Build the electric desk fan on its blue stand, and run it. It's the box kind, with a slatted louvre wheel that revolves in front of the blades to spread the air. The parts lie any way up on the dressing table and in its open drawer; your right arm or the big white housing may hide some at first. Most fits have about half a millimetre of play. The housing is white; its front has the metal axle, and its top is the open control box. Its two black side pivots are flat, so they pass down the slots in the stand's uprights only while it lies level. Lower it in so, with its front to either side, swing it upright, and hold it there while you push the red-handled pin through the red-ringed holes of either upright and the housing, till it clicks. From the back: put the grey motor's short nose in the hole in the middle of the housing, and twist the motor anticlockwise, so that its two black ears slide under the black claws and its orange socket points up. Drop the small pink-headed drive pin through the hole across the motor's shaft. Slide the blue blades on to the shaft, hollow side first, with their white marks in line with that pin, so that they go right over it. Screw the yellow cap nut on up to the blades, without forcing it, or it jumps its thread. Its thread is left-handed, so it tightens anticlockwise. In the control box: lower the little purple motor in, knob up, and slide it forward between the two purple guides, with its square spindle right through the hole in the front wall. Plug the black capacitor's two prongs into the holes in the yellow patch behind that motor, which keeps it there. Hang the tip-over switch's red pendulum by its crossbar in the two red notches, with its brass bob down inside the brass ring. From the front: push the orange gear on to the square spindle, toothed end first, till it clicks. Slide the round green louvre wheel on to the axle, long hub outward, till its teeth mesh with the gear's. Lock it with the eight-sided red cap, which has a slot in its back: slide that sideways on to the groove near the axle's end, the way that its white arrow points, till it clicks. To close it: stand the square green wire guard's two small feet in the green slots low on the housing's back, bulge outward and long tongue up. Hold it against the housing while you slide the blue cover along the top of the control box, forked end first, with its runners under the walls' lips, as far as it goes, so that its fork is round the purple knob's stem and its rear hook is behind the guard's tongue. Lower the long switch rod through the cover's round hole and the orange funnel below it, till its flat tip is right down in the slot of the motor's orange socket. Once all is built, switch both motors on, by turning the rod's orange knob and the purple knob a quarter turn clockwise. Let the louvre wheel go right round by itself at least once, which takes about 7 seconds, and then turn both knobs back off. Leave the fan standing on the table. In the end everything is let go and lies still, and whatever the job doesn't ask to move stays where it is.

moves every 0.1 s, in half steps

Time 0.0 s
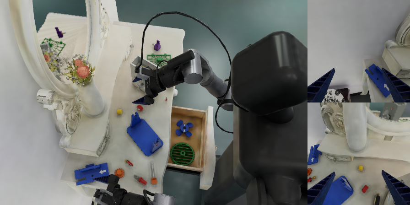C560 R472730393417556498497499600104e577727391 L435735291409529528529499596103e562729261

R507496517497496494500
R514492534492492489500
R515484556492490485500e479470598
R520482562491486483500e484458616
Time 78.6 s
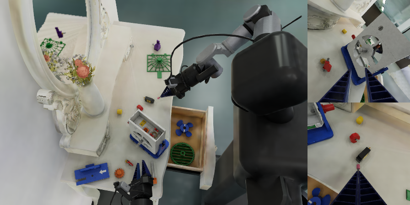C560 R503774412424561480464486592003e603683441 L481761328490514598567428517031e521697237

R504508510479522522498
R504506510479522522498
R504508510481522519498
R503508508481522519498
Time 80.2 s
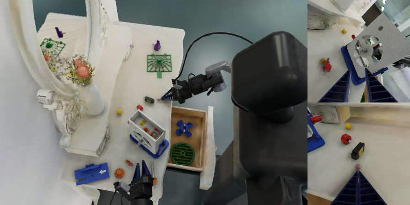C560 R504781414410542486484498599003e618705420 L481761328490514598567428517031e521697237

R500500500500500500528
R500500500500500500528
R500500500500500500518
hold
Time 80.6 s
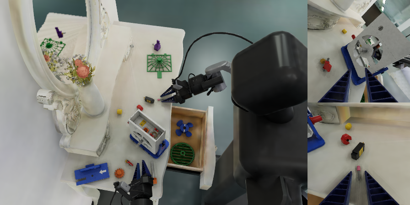C560 R504781414410542486484498599030e618705420 L481761328490514598567428517031e521697237

hold
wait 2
R516492501
R533484505
R523476504500500490500
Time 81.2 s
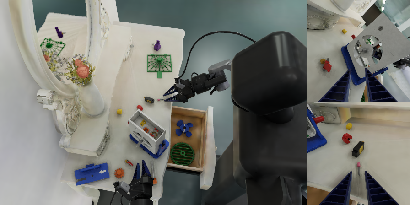C560 R508779415411544486484498599030e619701421 L481761328490514598567428517031e521697237

R504470501503500481500
R493474491504498475500
R494488489503500467500
R490486487505498467500
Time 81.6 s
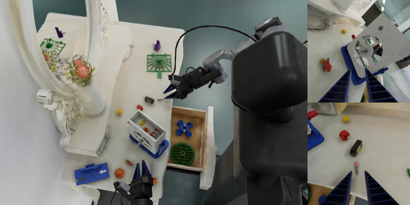C560 R507776415422562489485498599030e610687437 L481761328490514598567428517031e521697237

R490488487507496467500
R488488490507498467500
R489488492507498467500
R487486492507498467500
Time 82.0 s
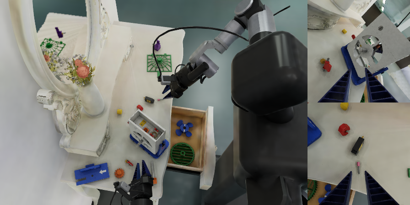C560 R506774414439579492484498599030e591675447 L481761328490514598567428517031e521697237

R487488496507498467500
R485486496505498467500
R484488501507500467500
R482486499507500468500
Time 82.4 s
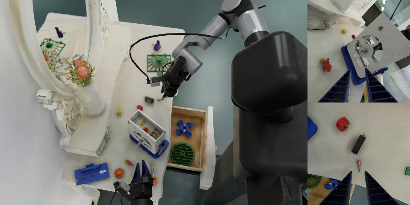C560 R505772413465594495483498599030e574673446 L481761328490514598567428517031e521697237

R484488499507500468500
R484488501507502467500
R486488500505502467500
R488492502503500481500
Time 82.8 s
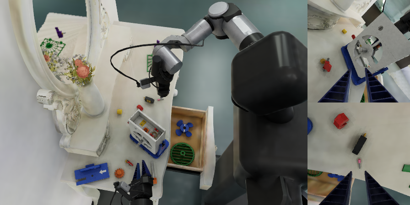C560 R502770413488599499483499598030e561677442 L481761328490514598567428517031e521697237

R494498503
hold
hold
hold
R500516500
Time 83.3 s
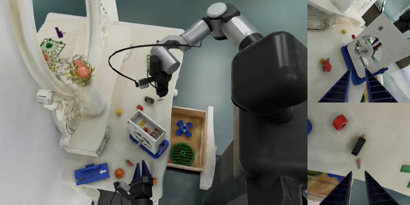C560 R502771413489599500483498598030e559678441 L481761328490514598567428517031e521697237

R498532500500498502500
R500524502
R502522502
R496524501500498502500
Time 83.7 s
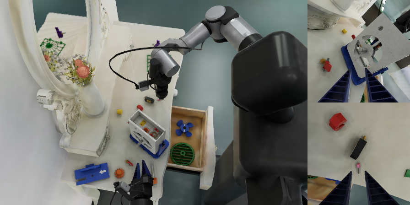C560 R501776413487599500481498598030e559680441 L481761328490514598567428517031e521697237

R500526500
R500514500
R498512500
R498514500
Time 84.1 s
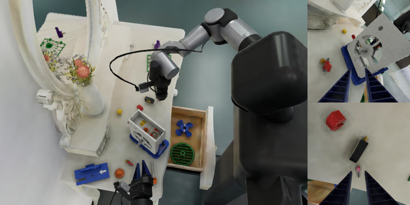C560 R501779413487599500481498598030e559682440 L481761328490514598567428517031e521697237

R500514500
R500514502
R498514502
R500514500
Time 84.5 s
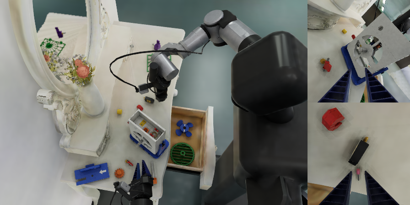C560 R501782413487599500481498598030e559684439 L481761328490514598567428517031e521697237

R500508500
hold
hold
hold
hold
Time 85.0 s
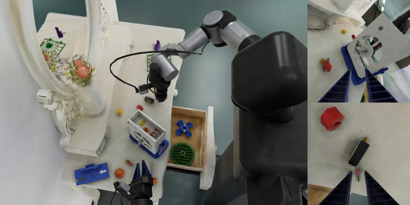C560 R501782413487599500481498598030e559684439 L481761328490514598567428517031e521697237

R500502500498500500471
R500502500498500500471
R500500500500500500485
R500498500500500500495
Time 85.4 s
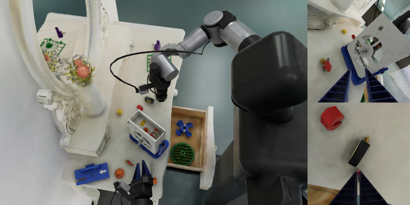C560 R501783413487599499481499598007e559684439 L481761328490514598567428517031e521697237

R500498500500500500495
R500498500500500500495
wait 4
R500480498
R500462498
R496458485495496509495
R499462470491492518495
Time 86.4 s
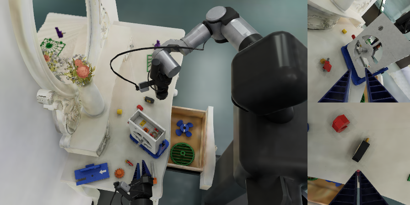C560 R501775411483598496479500598007e562680441 L481761328490514598567428517031e521697237

R505470467486488525495
R503476469484486529495
R505480471484486529495
R507480468482484527494
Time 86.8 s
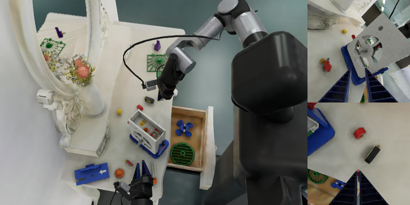C560 R500770404464591482469506595007e573673446 L481761328490514598567428517031e521697237

R507480470482486527495
R505480471484488529495
R507482468484486529495
R507482470482486527495
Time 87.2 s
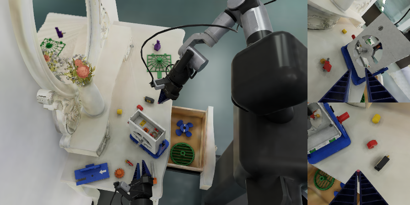C560 R501765398447578467457509590007e581668448 L481761328490514598567428517031e521697237

R508482472482486527495
R508484472484486529494
R508488474484488529495
R508486474484488527495
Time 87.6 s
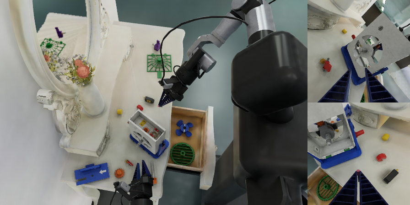C560 R501760391436559451446509583007e586668448 L481761328490514598567428517031e521697237

R508486472484486527495
R506486473484486529495
R504486473484486529495
R504486473484488527495
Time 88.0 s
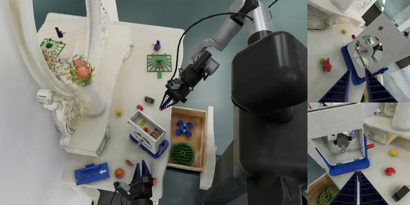C560 R502756385431538438435506576007e586673447 L481761328490514598567428517031e521697237

R502484473482488527495
R502484471482486529495
R502486473484486529495
R502486473484486529495
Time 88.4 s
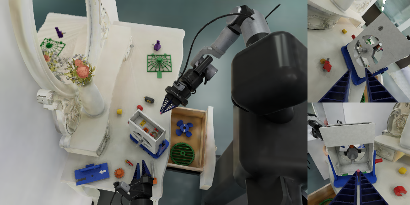C560 R503752378433514427427500568007e585683445 L481761328490514598567428517031e521697237

R500486472486488527495
R496488472487490522495
R497490480492494515495
R494496485497498505495
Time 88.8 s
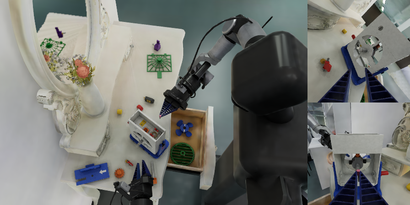C560 R502749373436499423423495564007e583691441 L481761328490514598567428517031e521697237

R491498483
R489498482
R492496485
R494496487
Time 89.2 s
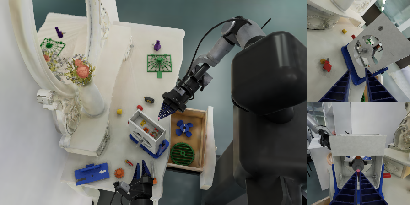C560 R500749370436499423423495564007e582692440 L481761328490514598567428517031e521697237

R494496487
R492496487
R492496489
R495498493
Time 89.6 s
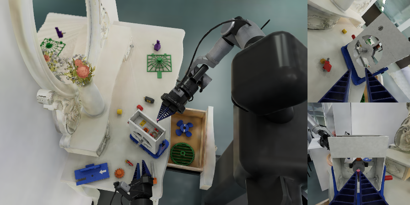C560 R499748368436499423423495564007e582693440 L481761328490514598567428517031e521697237

hold
hold
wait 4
R493502491
R485504482498502500494
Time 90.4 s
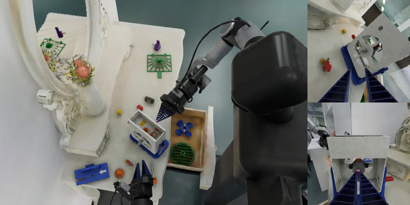C560 R498749367436498423423496564007e581694439 L481761328490514598567428517031e521697237

R480500477
R478500475
R478498473
R480496475
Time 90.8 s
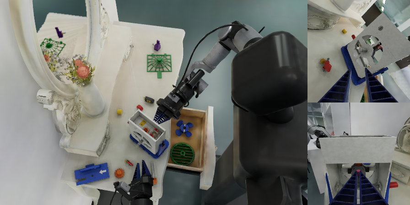C560 R494749361436498424424496564007e579697437 L481761328490514598567428517031e521697237

R487496484
R490498485
R490502485
R490500489
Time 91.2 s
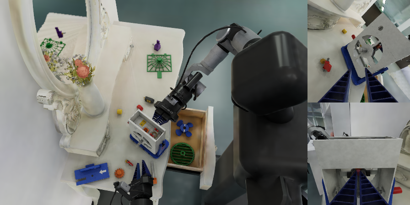C560 R491749359436498424424496564007e578699436 L481761328490514598567428517031e521697237

R495504493
R497506494
R498508498
R500510500
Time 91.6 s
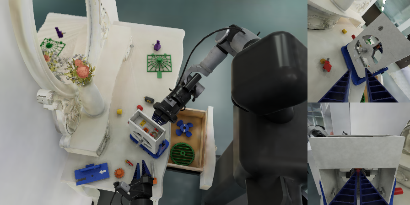C560 R490750358436498424424496565007e577700435 L481761328490514598567428517031e521697237

R502510500
R502510500
R500506500
hold
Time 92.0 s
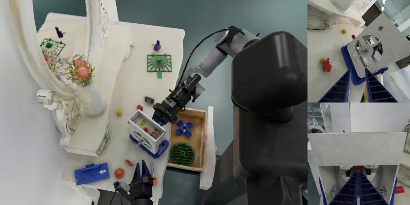C560 R490751358436498424424496564007e576701434 L481761328490514598567428517031e521697237

hold
hold
R500506500
R500512500498498500494
R500512500
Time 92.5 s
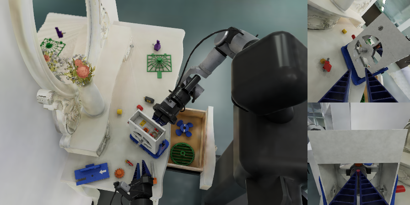C560 R490753358436497423423496564007e576702433 L481761328490514598567428517031e521697237

R500512500
R500512500
R500510500
R500506500
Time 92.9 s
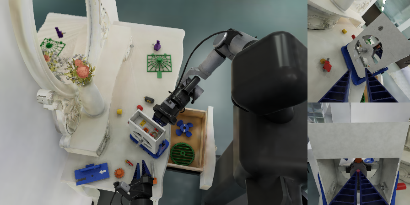C560 R490755358436497423423496564007e575703432 L481761328490514598567428517031e521697237

hold
hold
hold
R500500500500500500540
R500500500500500500540
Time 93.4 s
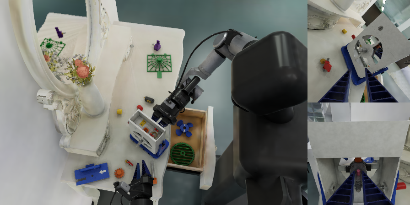C560 R490755358436497423423496564027e575703432 L481761328490514598567428517031e521697237

R500498500500500500540
R500498500500500500524
R500500500500500500511
hold
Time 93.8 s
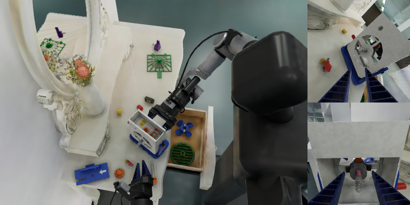C560 R490755358436497423423496564061e575703432 L481761328490514598567428517031e521697237

hold
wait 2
R512500514
R525500528
R537504543
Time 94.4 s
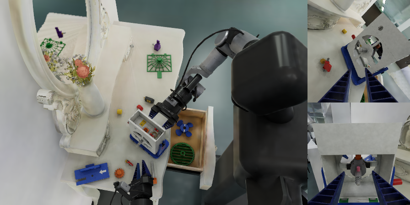C560 R493755361436497423423496564061e577701434 L481761328490514598567428517031e521697237

R540502548
R543512542504506487500
R543518530506510475500
R545518513507508470500
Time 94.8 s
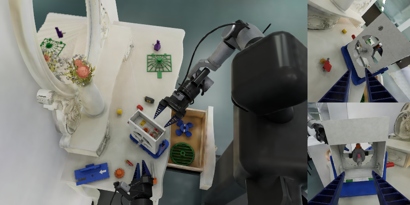C560 R502758369433508426426503567061e584695439 L481761328490514598567428517031e521697237

R541518506507508468500
R542520499507510467500
R542522497509508466500
R542522497509508468500
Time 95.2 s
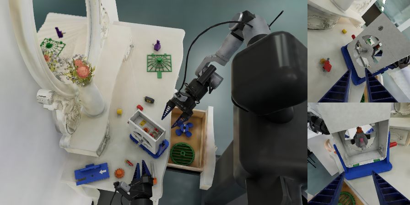C560 R510764370433529432433515573061e590686443 L481761328490514598567428517031e521697237

R540522498509508468500
R546528499511506466500
R545528501511506468500
R545532503509510468500
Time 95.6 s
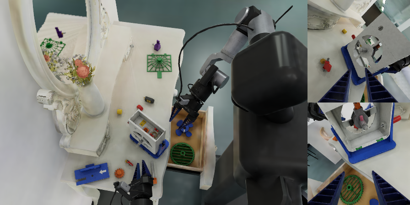C560 R519770371439551439443525578061e595682444 L481761328490514598567428517031e521697237

R546536507509512468500
R543538513507516470500
R538538520508520472500
R532538525508524476500
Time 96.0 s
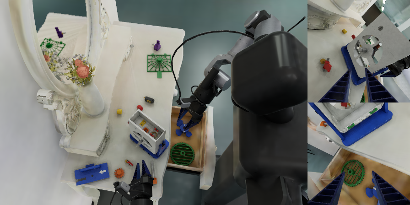C560 R527778374445566449457530585061e604685441 L481761328490514598567428517031e521697237

R527534528509528480500
R529536530511530482500
R529536528514530486500
R530536524516528487500
